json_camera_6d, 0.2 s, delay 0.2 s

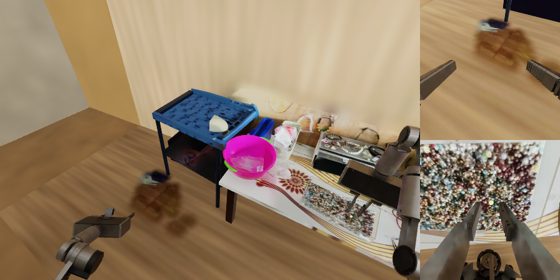R 481 237 666, 1 80 60, 76 38 -52, 24. L -371 310 832, 2 6 100, 100 3 -2, 92. Base. Camera 641, -1 -79 -61
{"right": {"position": [0.481, 0.237, 0.666], "rotation": [0.647, -0.466, 0.604, 0.763, 0.381, -0.522], "gripper": 0.024}, "left": {"position": [-0.371, 0.310, 0.832], "rotation": [0.027, -0.998, 0.063, 1.000, 0.026, -0.018], "gripper": 0.092}, "base": [0.000, 0.000, 0.000]}

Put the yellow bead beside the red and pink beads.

{"right": {"position": [0.482, 0.239, 0.668], "rotation": [0.647, -0.468, 0.602, 0.762, 0.382, -0.523], "gripper": 0.024}, "left": {"position": [-0.372, 0.310, 0.832], "rotation": [0.027, -0.998, 0.063, 1.000, 0.026, -0.017], "gripper": 0.092}, "base": [0.000, 0.000, -0.002]}
